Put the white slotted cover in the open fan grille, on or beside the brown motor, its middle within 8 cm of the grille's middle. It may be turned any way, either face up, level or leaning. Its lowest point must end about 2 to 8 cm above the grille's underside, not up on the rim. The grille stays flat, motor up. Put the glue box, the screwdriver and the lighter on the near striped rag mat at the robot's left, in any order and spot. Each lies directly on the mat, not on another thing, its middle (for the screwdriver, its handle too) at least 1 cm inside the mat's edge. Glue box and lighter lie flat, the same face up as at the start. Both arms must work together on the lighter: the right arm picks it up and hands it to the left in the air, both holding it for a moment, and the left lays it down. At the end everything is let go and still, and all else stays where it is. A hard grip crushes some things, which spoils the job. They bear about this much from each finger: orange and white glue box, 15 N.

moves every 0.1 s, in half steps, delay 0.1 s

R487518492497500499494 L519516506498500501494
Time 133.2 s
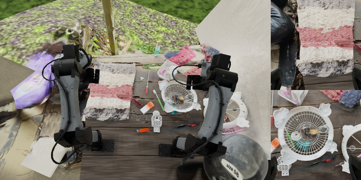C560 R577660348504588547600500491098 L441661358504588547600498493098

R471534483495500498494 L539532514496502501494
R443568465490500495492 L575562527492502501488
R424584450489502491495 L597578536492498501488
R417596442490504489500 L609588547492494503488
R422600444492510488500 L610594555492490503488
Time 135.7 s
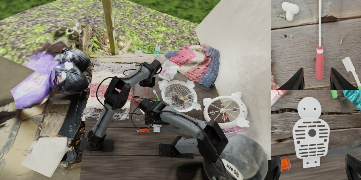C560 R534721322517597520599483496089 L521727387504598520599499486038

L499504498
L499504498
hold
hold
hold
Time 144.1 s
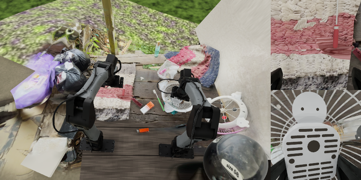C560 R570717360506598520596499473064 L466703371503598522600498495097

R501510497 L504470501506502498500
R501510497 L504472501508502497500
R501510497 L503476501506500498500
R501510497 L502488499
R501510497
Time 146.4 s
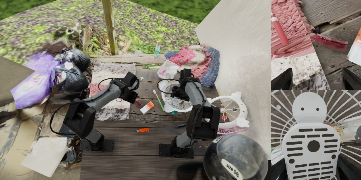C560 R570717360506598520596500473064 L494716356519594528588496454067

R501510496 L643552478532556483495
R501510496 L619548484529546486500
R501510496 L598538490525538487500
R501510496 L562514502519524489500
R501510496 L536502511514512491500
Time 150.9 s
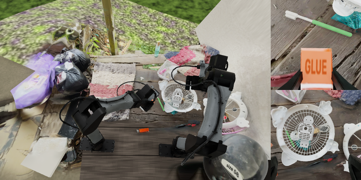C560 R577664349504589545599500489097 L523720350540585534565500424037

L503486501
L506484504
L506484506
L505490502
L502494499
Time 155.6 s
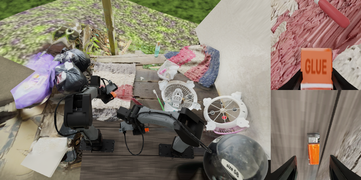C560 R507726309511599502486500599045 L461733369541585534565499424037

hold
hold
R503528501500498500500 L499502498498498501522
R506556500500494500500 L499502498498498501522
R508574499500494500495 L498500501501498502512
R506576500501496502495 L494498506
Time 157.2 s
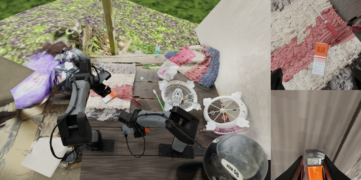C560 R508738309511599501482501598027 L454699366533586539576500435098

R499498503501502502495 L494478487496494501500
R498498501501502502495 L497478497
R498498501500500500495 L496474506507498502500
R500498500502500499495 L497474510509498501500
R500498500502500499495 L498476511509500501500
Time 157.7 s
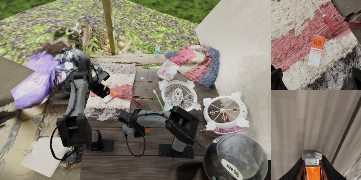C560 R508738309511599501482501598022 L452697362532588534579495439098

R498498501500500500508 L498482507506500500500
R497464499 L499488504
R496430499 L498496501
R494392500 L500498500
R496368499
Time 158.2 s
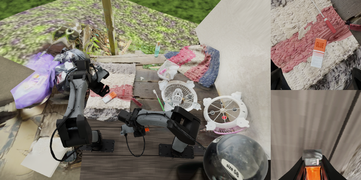C560 R508736309512599501482501598022 L452694364531587537579498439098

R509406495
R521450488497502491500
R529486486495502487500
R519496489497500491500
R511496494
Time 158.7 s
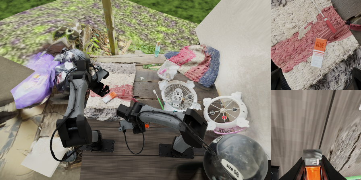C560 R506720310509600502482499598022 L452694364531587537579498439098

R507496496
R505496496
R501496497
hold
R498496501
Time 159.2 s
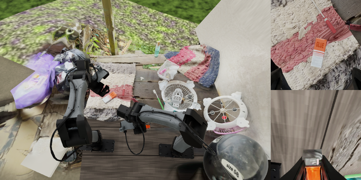C560 R508720309511599501483501598022 L452694364531587537579498439098

R496498501
R496498501
R496498501
R496498501
R496498501
R497498503
R495496510501512502500
R494494519501524502500
R493490534500546500500
R497492546497564499500
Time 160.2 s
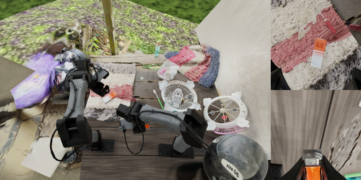C560 R506718310509600502488499599022 L452694364531587537579497439098

R499496551494578496500
R501502551494584494500
R499502547492588494500
R497502546492588496500
R497502546490590497500
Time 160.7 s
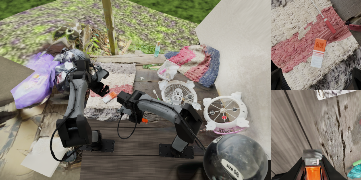C560 R504714323508600500535497594022 L452694364531587537579497439098

R497504546490590497500
R497506546490590497500
R497506546490590495500
R495506546490592497500
R495508548490592497500
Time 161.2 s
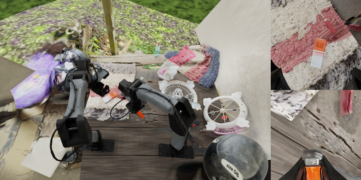C560 R502712334505600496579499561022 L452694364531587537579497439098

R497510547490592497500
R495510548489592498500
R495512548489590498500 L520504485509492497495
R495512548489590498500 L540508469517484494495
R498516537490574497500 L573516441528470488495
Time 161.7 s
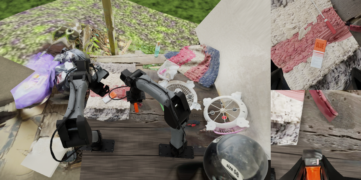C560 R500710345499600493599502516022 L452694364531587538580497440096

R498518526490558495500 L593520432537462485495
R501520510490536495500 L597524433539454484495
R501520504490522495500 L591524445538448483495
R506522498490512497500 L582526457536442481495
R506522500490508497500 L576526461534436482495
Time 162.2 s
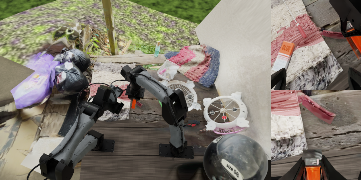C560 R499709350497600493599502483022 L475699343535576555583502445087

R504522501492506496500 L566526465536430481495
R507522502492504496500 L561520468539428478495
R504520501494502496500 L540512486540430476495
R503512501 L521500499540438474495
R502504499 L499482515533452474495
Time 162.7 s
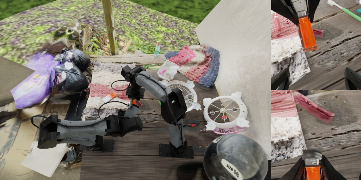C560 R500711350498599490598500480022 L496710327523568570592508462077

L495468521528466476495
L492466520521478482495
L495472516518486490495
L494480513515490495495
L493484511514494497495
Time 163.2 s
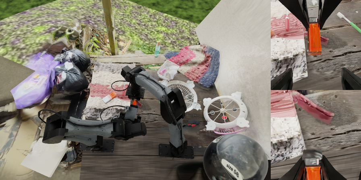C560 R500712350498599489598499480022 L496709328517560578597501478068

L494486508513496500495
L496490506509498501495
L497494503506498500495
L499498503503498501495
L500500500500500500495
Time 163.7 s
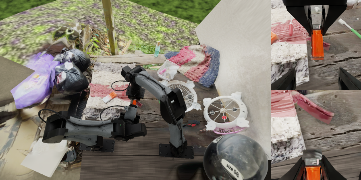C560 R500712350498599489598499480022 L496707330516555582598501480059

L500502500498500501495
L500502500498500501495
L500502500498502501495
L499502498498502501495
L499502498498500501495
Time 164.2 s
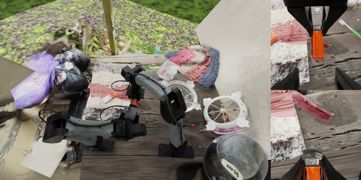C560 R500712350498599489598499480022 L496707330516555582598501480050

hold
hold
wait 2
L507510527
L514518554
L518526566499502498495
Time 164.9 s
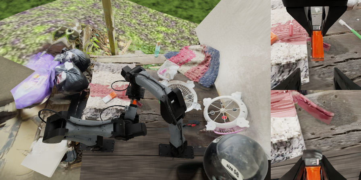C560 R500712350498599489598499480022 L496707332515555582598501482046

L522536558501508502495
L525528529500512500495
L524516513502510499495
L518508502501508497495
L509508501500506500495
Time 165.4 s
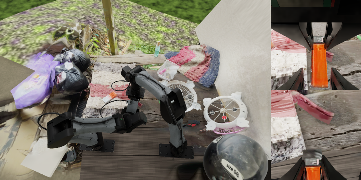C560 R500712350498599489598499480022 L498710340515555582598500482038

L504510501500504500495
L502512499499504503495
L498510501499502503495
L498508501499502503495
L498504501500500500495
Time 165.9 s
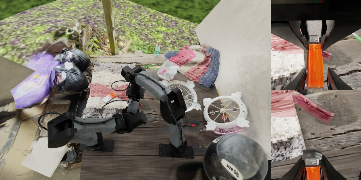C560 R500712350498599489598499480022 L499711340516555582598501480029

L498502501500500500495
L498500501500500500495
L500500500500500500495
L500500500500500500495
L500500500499500498495
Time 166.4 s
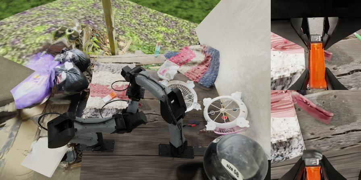C560 R500712350499599489598499480022 L499711340516555582598501480022

L500500500499500498495
L500500500499500498508
hold
hold
hold
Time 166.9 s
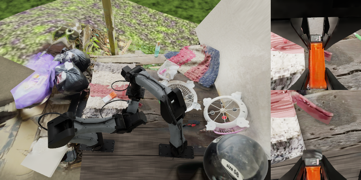C560 R500712350499599489598499480022 L499711340516555582598501480022

R498500501499500503522 L500500500500500500504
R497500499499500503522
R498500501501500502513
hold
hold
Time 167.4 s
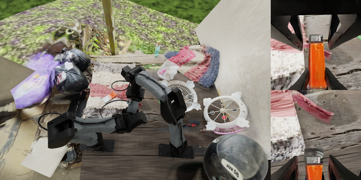C560 R500712350498599489598500480043 L499712340517556581598500479022

hold
R501474504
R504446505
R537418504507500502500 L475510507502490499500
R576410495511498502500 L451524511502480499500
R616416481516496503500 L412544520503466501500
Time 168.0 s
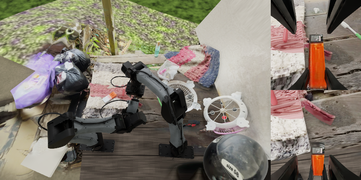C560 R500704353494600494598504479043 L497713340516556581598501481022

R635416479525492504500 L386556526502456499500
R636424478527490505540 L392556524503446497500
R631434487527488504540 L410552521505440496500
R607450493522488503535 L452552514506456494500
R588464493519486500516 L470560510508472493500
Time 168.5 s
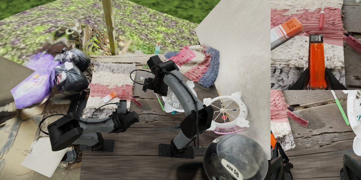C560 R526686351487599511597515479086 L478726344490558581599505509022

R552484491510486499508 L486546509509484490500
R521498488501488497500 L496534508509490490500
R503506490497490499500 L506510511509494490500
R499510492497492499500 L504506505506496494500
R500510494 L503504501502498495500
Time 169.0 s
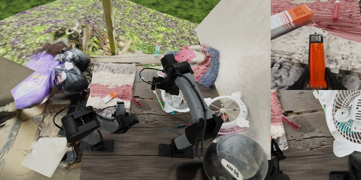C560 R536682351487598517597516483097 L475733345484556582598504517022

R499510492 L500506500
R499506496 L497506499500498500522
L495508498498498501522
L494508496497498503514
L492510494495500504500
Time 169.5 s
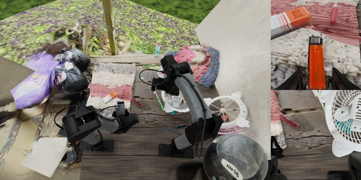C560 R536683350488598515598514485097 L476733346485554583598499518042

L494508494
L494506496
L494474496
L497444497
L484398503492500503500
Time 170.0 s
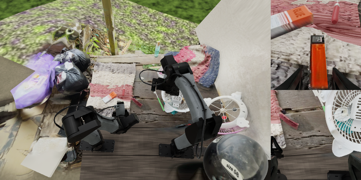C560 R536683350488598515598514486097 L475732345484555582598501519043

L477366512489500504500
L451358519477500512540
L429370516462504524540
L427398508457510530536
L439416500459516527516
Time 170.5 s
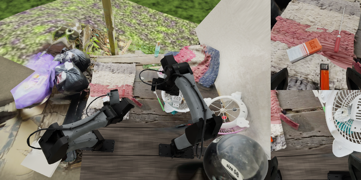C560 R536683350488598516598515486097 L469708350482560578597497525082

L467454490469518519508
L490476489481518513500
L503490490490514508500
L508486497499510503500
L508480506504508499500
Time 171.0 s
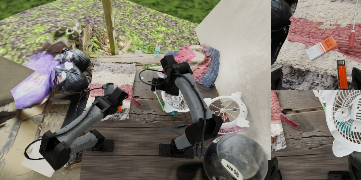C560 R536683350488598516598515486097 L461700349476572565597513521097

L510478509506506498500
L510478509507504496500
L510480509507502496500
L506486506505500496500
L504492505
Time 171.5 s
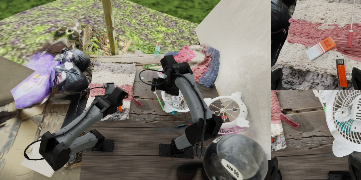C560 R536683350488598516598515486097 L461699349478572566597514518097

L501496504
hold
hold
hold
hold
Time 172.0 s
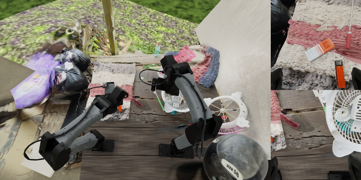C560 R536683350488598516598515486097 L462698350478571567598513518097

hold
hold
hold
hold
hold
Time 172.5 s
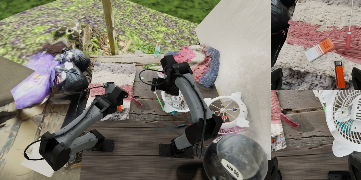C560 R536683350488598516598515486097 L462698350479571567598512518097

hold
hold
hold
hold
hold
